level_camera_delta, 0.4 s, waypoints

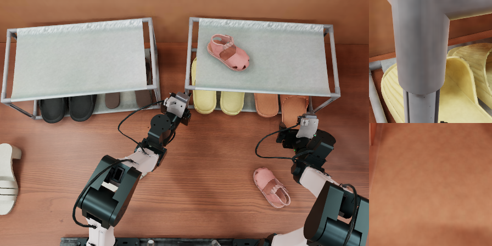R 394 933 259, 6 59 80, 100 1 -8, 90. L 8 844 343, 47 14 87, 88 0 -48, 12. Camera 969, 0 96 28, 100 0 0

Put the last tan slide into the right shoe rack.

R500505498499500501499 L500500499500500499488
